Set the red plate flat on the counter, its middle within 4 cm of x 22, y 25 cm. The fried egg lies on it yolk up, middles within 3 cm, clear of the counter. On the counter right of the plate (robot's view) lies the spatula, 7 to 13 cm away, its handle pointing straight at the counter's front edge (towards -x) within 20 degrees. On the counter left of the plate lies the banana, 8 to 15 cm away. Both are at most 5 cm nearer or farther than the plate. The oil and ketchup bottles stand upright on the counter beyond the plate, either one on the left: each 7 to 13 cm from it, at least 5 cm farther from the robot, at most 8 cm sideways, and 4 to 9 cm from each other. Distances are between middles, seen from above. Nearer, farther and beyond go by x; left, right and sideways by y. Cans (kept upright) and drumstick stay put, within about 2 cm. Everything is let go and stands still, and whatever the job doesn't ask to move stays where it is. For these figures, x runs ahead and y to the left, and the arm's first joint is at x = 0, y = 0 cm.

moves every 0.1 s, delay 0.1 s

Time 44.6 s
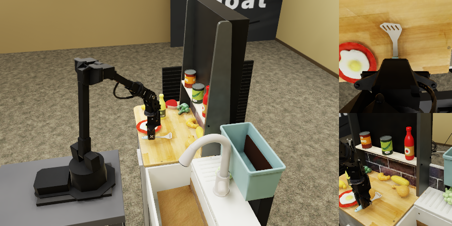C531 R485660468501600502492498600016

R502508496499501501516
R503504497500501500512
R503504497
R503504497
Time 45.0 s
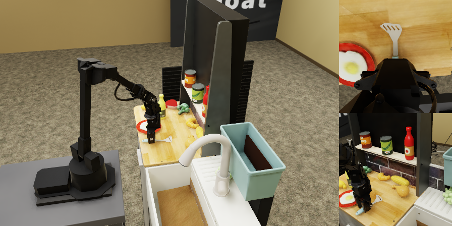C531 R485661468501600501492499600031

R502504497
R501503498
R501480500
R500458502
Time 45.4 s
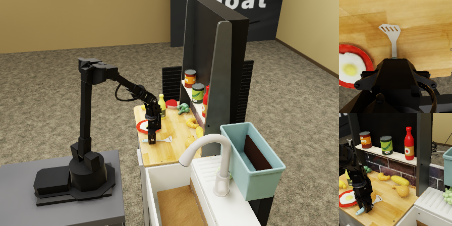C531 R484662467498600499492501600031

R500467503
R503483505503500497500
R500496501
R499498501
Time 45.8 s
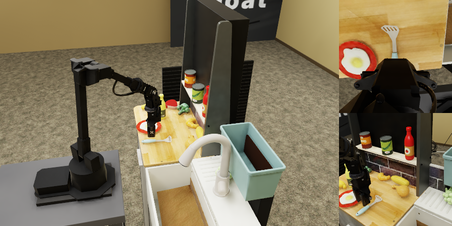C531 R485654467499600500492500600031

R499498501
R499498501
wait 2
R513481498501500493506
R528463495501500485506
R536453494502500480500
R536453492503501480500
R536453492503501481500
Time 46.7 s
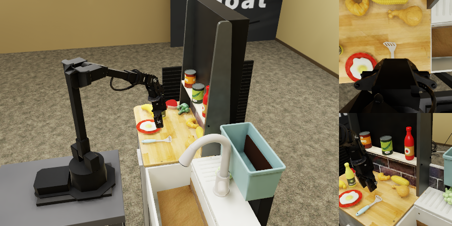C531 R496638466522598502489500599036

R536453491502501481500
R537454491502501481500
R536454490502500481500
R535453490501500481500
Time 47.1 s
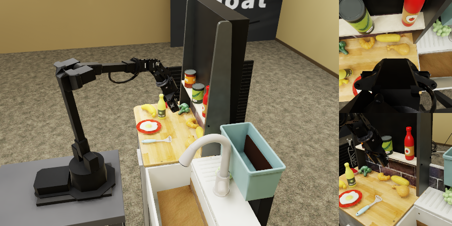C531 R510620464546589505490499599036

R535453491501500481500
R536453492502500481500
R536454491502500480500
R523472493501500488500
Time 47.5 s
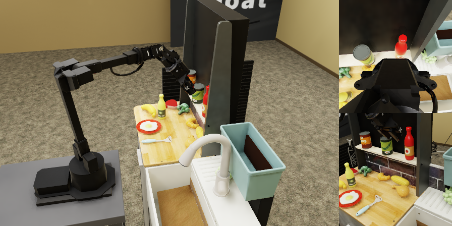C531 R523602461567573507489500599036

R509492497500500496500
R503500500
R503499500
R503500500
R502500500
R502499499
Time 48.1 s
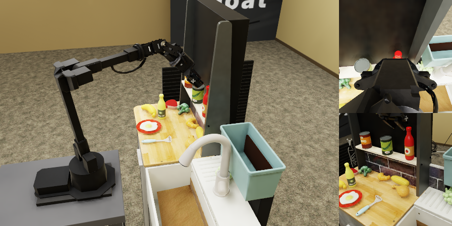C531 R525599460570571508489499599036

R502500499
hold
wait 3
R501503500501500492500
R501506501503500485500
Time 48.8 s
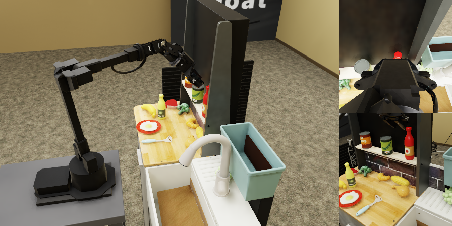C531 R527598460575566508489500599036

R506519501502501491500
R513520500501501495500
R510516501
R509513501
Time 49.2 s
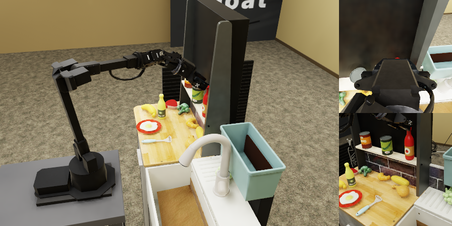C531 R530602460582556509489499599036

R514511501
R510508501500501501471
R504506499501501501471
R500503500501500501483
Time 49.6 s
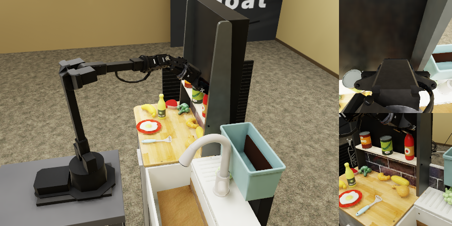C531 R533605460582557509490499599017

R500503501500500501491
R500503500500501501491
R499503500501501501491
R490489502500500501490
R480475503500499501490
R484479503
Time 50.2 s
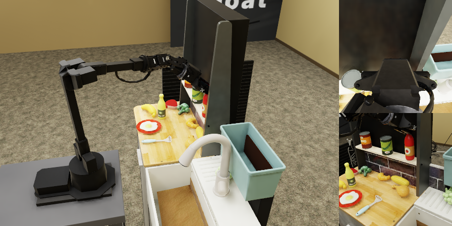C531 R532604458580559505492501600017

R491487506502498499490
R496497503
R496498503
R496498504
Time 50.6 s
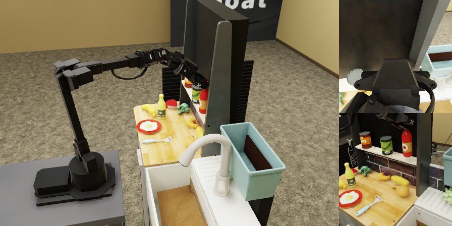C531 R531601459581558507491500600017

R496497503
R497498503
R498498501
R499498501
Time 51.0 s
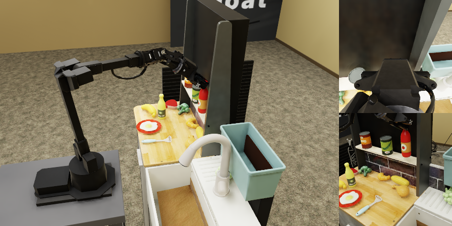C531 R530601460581558508490500600017

hold
hold
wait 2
R487504507500496500490
R474508513500492500490
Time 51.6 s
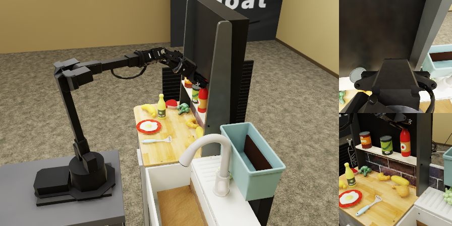C531 R529600461581558509489500599017

R468509517500490499490
R473512521500489499490
R476516523499489499490
R477517523500489499490
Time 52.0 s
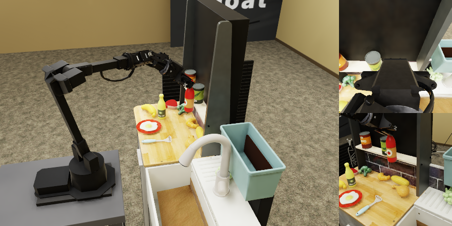C531 R517605468578559520476500597017

R481520525500489499490
R486522526500490499490
R488524527499490500490
R489527528499489501490
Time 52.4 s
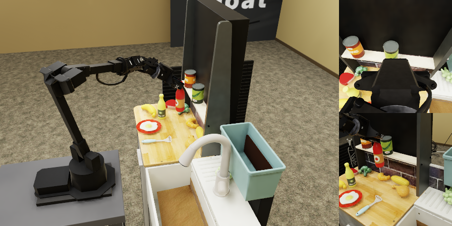C531 R510610477576556532463498593017

R491531529498489501490
R492531527498490500490
R491531527498490501490
R491531528498490501490
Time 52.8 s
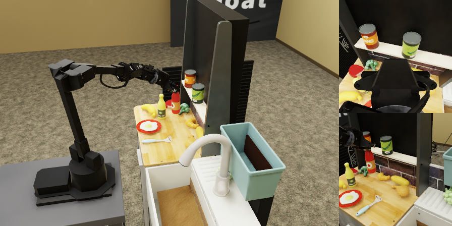C531 R507620488571556542451498587017

R492532527498490501490
R493536519498493501490
R495540512499496501490
R496537506498496501490
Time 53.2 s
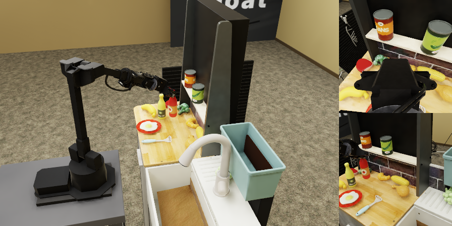C531 R505631496568555548444498583017

R497530503497497501490
R499522500
R498516499497499501516
R498510499498499501516
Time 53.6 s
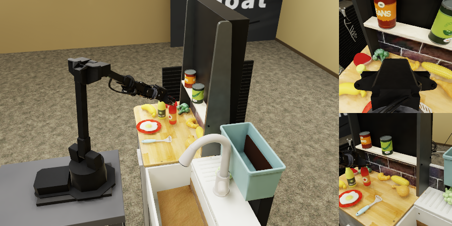C531 R505637496568556548443499582018

R498507500499499501512
R498507500
R498506500
R498507500
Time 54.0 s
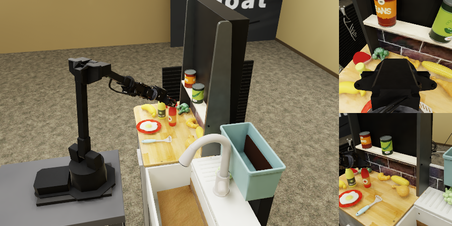C531 R505638496568556548443499582031

R499505500
R495492498
R491478495
R489471494
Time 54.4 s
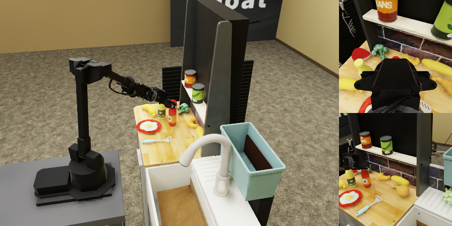C531 R503639496566559547442501581031

R490463494503500499500
R494476496
R499488498
R501496499
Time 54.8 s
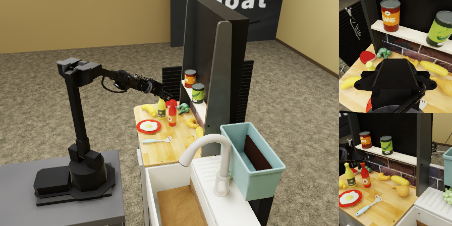C531 R500630495565558549441500580031

R501496499
R501497498
R501496498
R501497499
R500498499
hold
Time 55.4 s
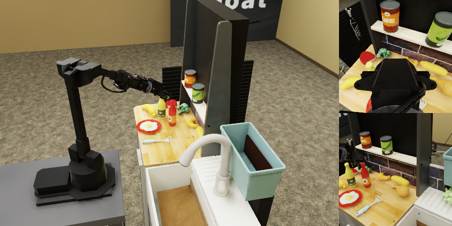C531 R500629494566558548441500581031

hold
hold
hold
hold
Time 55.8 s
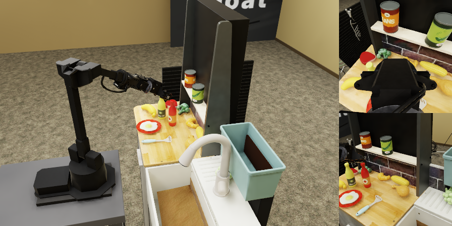C531 R500629494566558548441499581031

hold
hold
hold
hold
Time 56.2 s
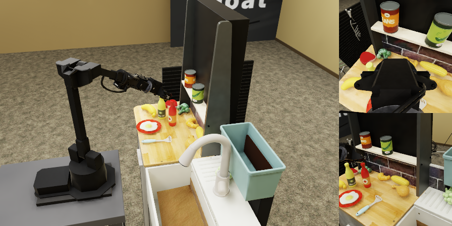C531 R500629494566558548441499581031

hold
hold
hold
hold
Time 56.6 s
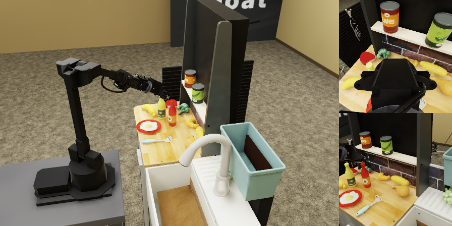C531 R500629494566558548441499581031

done
